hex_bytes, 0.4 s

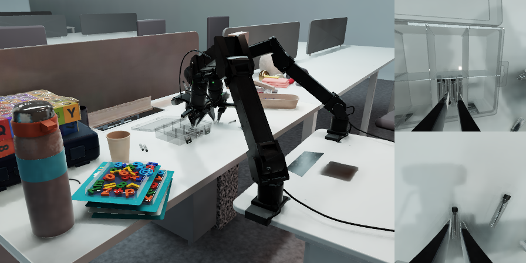R 80 452 1327, 8 98 20, 94 0 -34, 15. L -8 424 1188, -12 95 28, 63 -15 76, 13. Camera 465, 0 36 93, 100 0 0

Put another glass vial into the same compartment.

8127FC8037FF7E87FDFB380B7FC808800800800D72
